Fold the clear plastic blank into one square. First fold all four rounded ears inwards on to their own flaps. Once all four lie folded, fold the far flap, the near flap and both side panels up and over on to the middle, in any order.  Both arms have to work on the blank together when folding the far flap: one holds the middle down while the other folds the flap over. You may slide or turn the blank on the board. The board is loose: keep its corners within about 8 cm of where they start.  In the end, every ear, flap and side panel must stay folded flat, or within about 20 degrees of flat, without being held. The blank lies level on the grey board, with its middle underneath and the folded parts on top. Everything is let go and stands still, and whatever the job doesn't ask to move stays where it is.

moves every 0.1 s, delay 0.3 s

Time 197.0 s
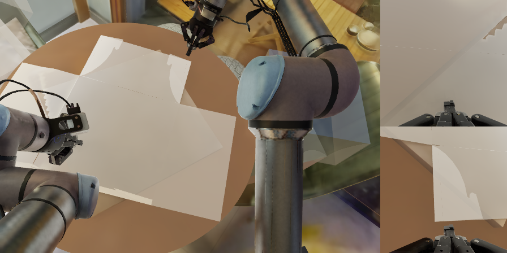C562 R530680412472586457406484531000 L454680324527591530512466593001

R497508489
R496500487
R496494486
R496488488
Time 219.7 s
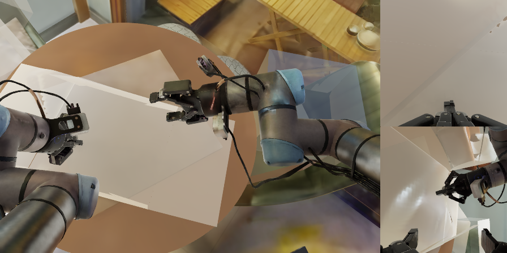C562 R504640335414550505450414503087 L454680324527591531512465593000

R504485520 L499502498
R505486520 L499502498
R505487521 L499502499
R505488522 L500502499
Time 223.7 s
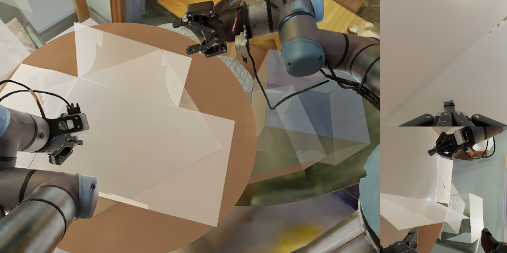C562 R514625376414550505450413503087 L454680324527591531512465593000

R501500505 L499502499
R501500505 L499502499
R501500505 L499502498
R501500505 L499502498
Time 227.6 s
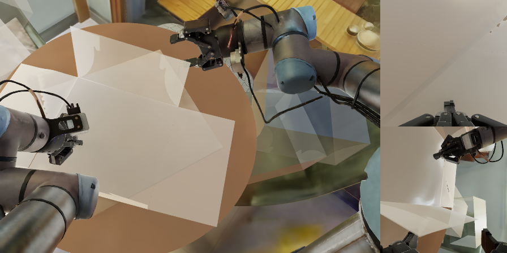C562 R513632368414550505450413503087 L454680324527591531512465593000

R493503476500500497500 L499502498
R493504477500500497500 L499502498
R493505477500500497500 L499502499
R493506477500500496500 L500502499
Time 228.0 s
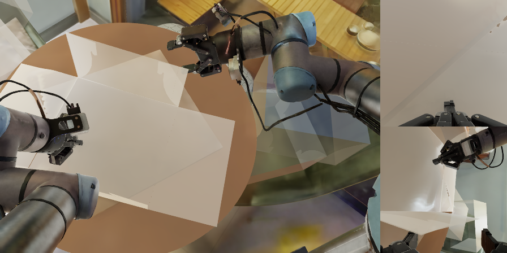C562 R511633363414551505449414503087 L454680324527591531512465593000

R493508477500500496500 L500502499
R493508478500500496500 L500502498
R493509478500500496500 L499502498
R493510478500500496500 L499502498
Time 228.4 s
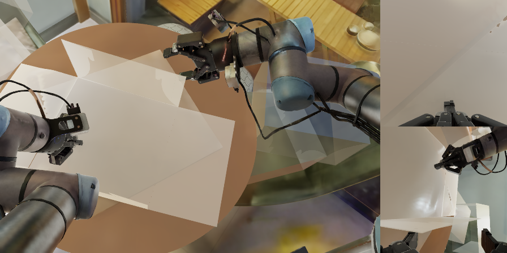C562 R510634358416553505447415503087 L454680324527591531512465593000

R493511478500500496500 L499502498
R493511479500500496500 L499502499
R493512480500500496500 L500502499
R493513480499500496500 L500502499
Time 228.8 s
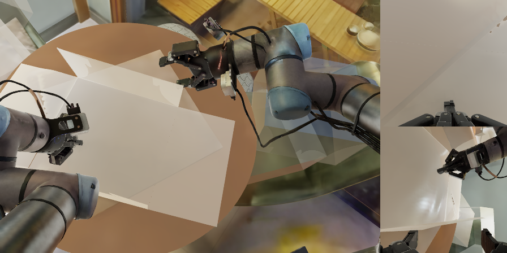C562 R508636353417556505444417503087 L454680324527591531512465593000

R493514480499500496500 L499502498
R493513481499500496500 L499502498
R493515482500500496500 L499502498
R493516482500500495500 L499502499
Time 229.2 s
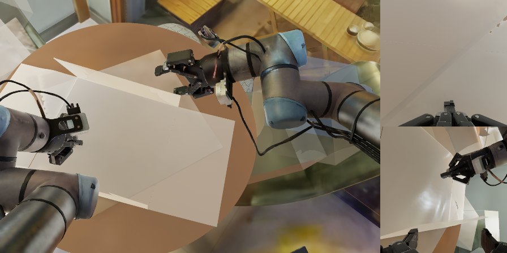C562 R506639348419559505441419504087 L454680324527591531512465593000

R493517482500500495500 L500502499
R493516483500500495500 L500502499
R494517484500500496500 L499502498
R494518485500500496500 L499502498
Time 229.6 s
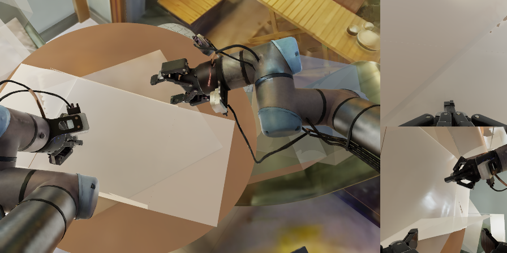C562 R504643344422562505438422504087 L454680324527591531512465593000

R494519485500500496500 L499502498
R494519486499500496500 L499502498
R494521487499500495500 L500502499
R494521487499500495500 L500502499
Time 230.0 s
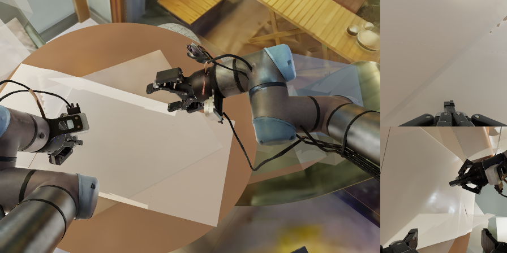C562 R503647340424565505436424504087 L454680324527591531512465593000

R494522488500500495500 L500502499
R495522489500500495500 L499502499
R495523490500500496500 L499502498
R495523491500500496500 L499502498
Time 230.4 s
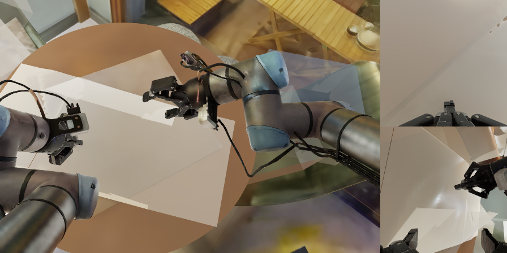C562 R502651338426567504433426504087 L454680324527591531512465593000

R495524492499500496500 L500502498
R495523492499500495500 L500502498
R495522493499500495500 L500502499
R496521495499500496500 L499502499
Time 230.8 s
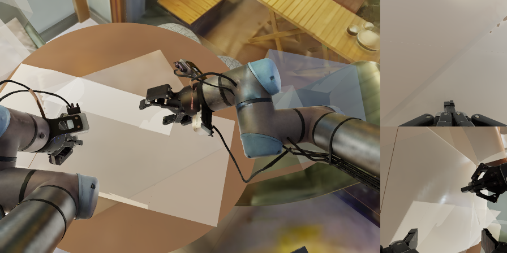C562 R500656336428570505431428504087 L454680324527591531512465593000

R496520496500500496500 L499502499
R497518496500500496500 L499502499
R497517497500500497500 L499502498
R498514497 L500502498
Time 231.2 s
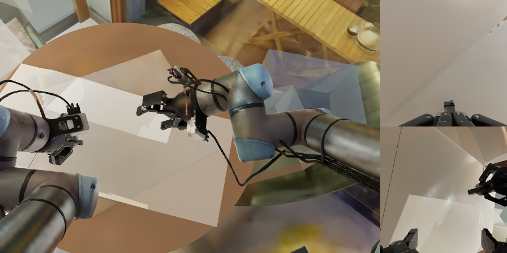C562 R499661335431572504428431505087 L454680324527591531512465593000

R498513498500500497500 L500502498
R498512498 L500502499
R498511498 L499502499
R498510499499500498500 L499502499
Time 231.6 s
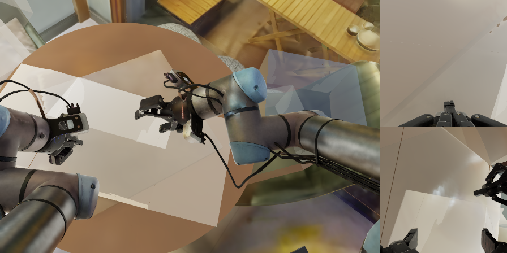C562 R499665334433574504426433505087 L454680324527591531512465593000

R499509499 L499502499
R499508499499500498500 L499502498
R499507500 L500502498
R499506500 L500502498
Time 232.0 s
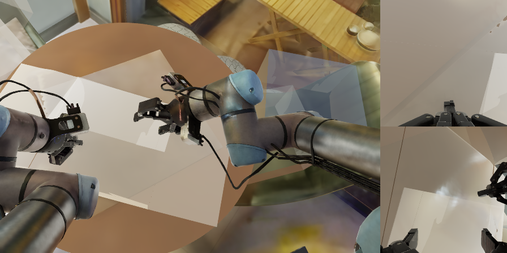C562 R498667334434575504425434505087 L454680324527591531512465593000

R499506500500500498500 L500502498
R499505501 L499502499
R499505501 L499502499
R499504501 L499502499
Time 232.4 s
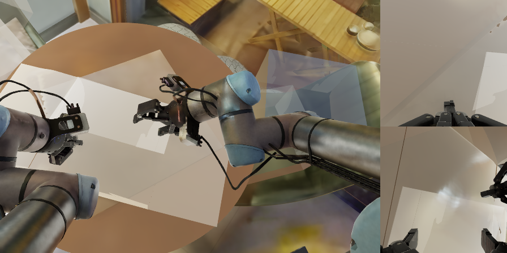C562 R498669334435576504424435505087 L454680324527591531512465593000

R499504500 L499502499
R499504500 L499502498
R499504500 L500502498
R499505500 L500502498
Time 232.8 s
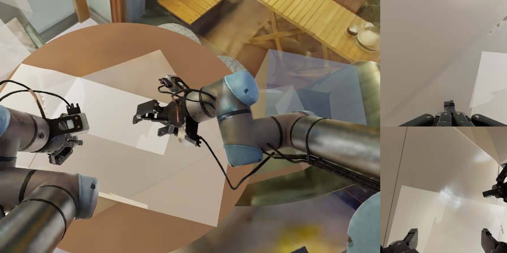C562 R498670334436576504424436505087 L454680324527591531512465593000

R499504500 L499502498
R499504500 L499502499
R499504500 L499502499
R499504500 L499502499
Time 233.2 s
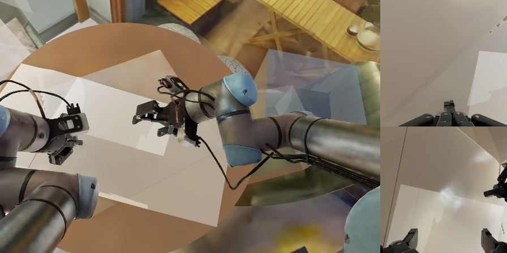C562 R498671334436576504424436505087 L454680324527591531512465593000

R499503499 L500502498
R500502499 L500502498
R500502499 L500502498
L499502499
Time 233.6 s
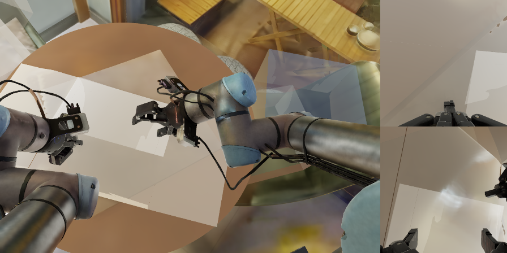C562 R497672334436576504424436505087 L454680324527591531512465593000

L499502499
L499502499
L499502499
L500502498
L500502498
L500502498
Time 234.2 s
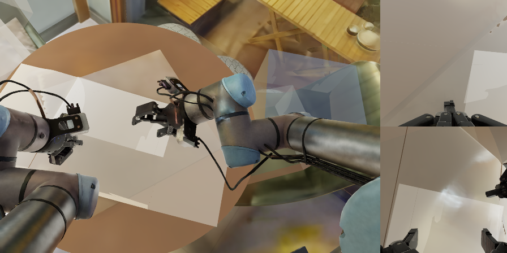C562 R497672334436577504424436505087 L454680324527591531512465593000

L499502498
L499502499
L499502499
L499502499
R500493501500500500460 L500502498
R500487501500500500460 L500502498
R500482501500500500460 L500502499
R500477501 L499502499
R500475501501500500460 L499502499
R500475501501500500460 L499502498
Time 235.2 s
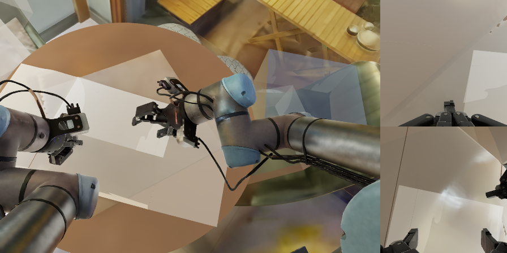C562 R497671334436577503424436505071 L454680324527591531512465593000

R500480501501500500460 L499502498
R500486501501500500460 L499502498
R500491501500500500467 L500502498
R499495501500500500482 L500502499
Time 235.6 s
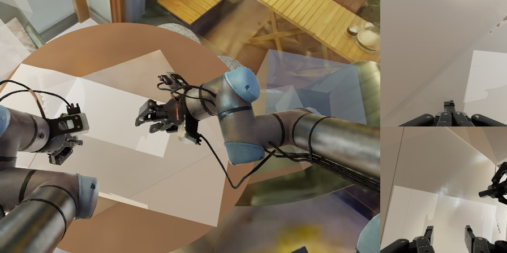C562 R497665334436577504423436505032 L454680324527591531512465593000

R499497501500500500492 L500502499
R499498501500500500493 L499502499
R500498501 L499502498
L499502498
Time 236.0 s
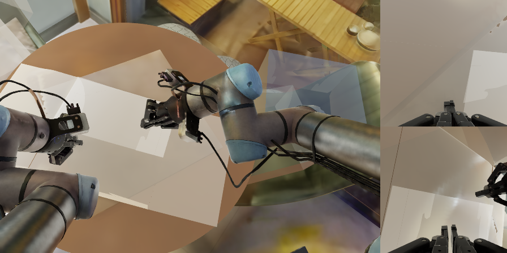C562 R497664334436577504423436505000 L454680324527591531512465593000

L499502498
L499502499
L500502499
L500502499
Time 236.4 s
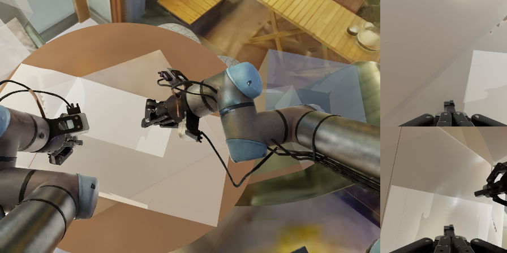C562 R497663334436577504423436505000 L454680324527591531512465593000

L500502498
R507501501498502500500 L499502498
R525503504492509499500 L499502498
R553505506484520498500 L499502498
R583509504473532497500 L499502499
R609511498463545497500 L499502499
R627512487454555497500 L500502499
R602510485462545498500 L500502498
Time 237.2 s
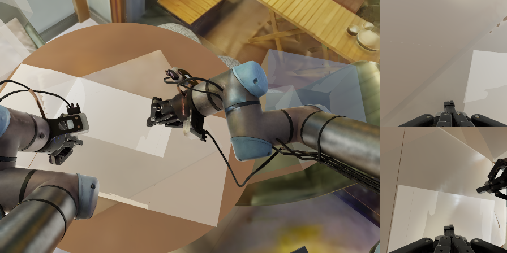C562 R505664335437578504424438518000 L454680324527591531512465593000

R603510472458550500500 L499502498
R598509461455553503500 L499502498
R596509450451558505500 L499502498
R587508443450560507500 L499502499
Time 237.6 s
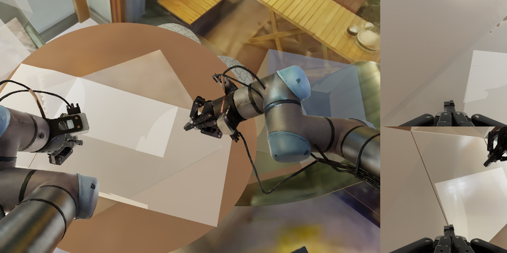C562 R536666333440580502443456570000 L454680324527591531512465593000

R571506442452556509500 L499502499
R552504448459548509500 L500502499
R534502459469536508500 L499502498
R519501473480524506500 L499502498
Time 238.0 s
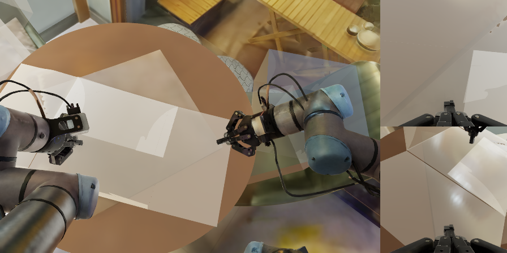C562 R556668322438578500481485597000 L454680324527591531512465593000

R510501484488514504500 L500502498
R504501491494507502500 L500502499
R501501495497503501500 L500502499
R500501497 L499502499
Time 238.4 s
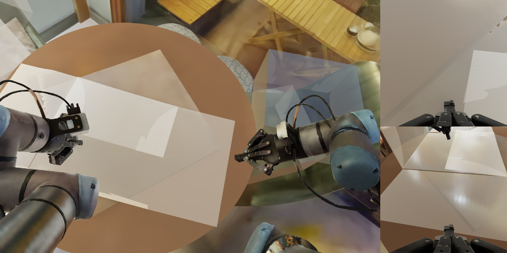C562 R564668313432574500511510599000 L454680324527591531512465593000

R500501498 L499502498
L499502498
L499502498
L499502498
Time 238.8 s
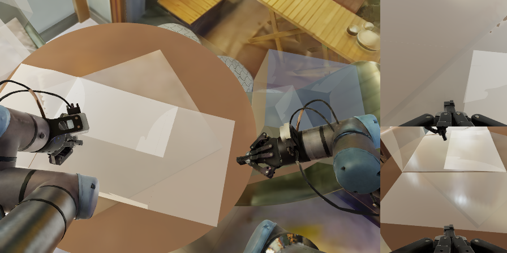C562 R564669312432573500512511599000 L454680324527591531512465593000

L500502499
L500502499
L499502499
L499502498
L499502498
R499506501 L499502498
R499512501 L500502498
R499517501 L500502499
R499516500 L500502499
R499517500 L499502499
R498519500 L499502499
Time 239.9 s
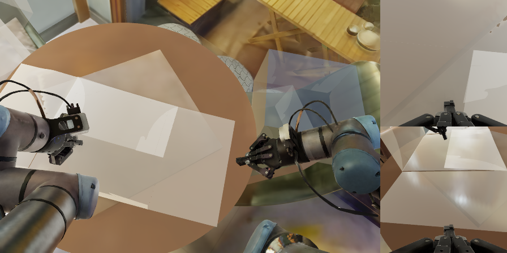C562 R564670312432573500512511599000 L454680324527591531512465593000

R498521500 L499502498
R497521501 L499502498
R498522501 L499502498
R498522500 L499502498
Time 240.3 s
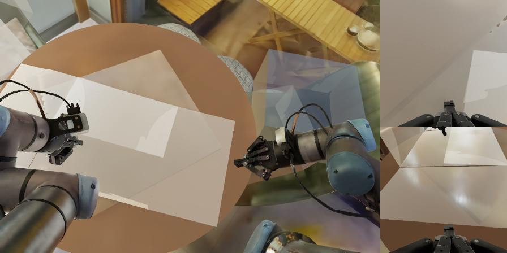C562 R564675312432573500512511599000 L454680324527591531512465593000

R497519501 L500502499
R495517501 L500502499
R491511502 L499502499
R488507502 L499502498
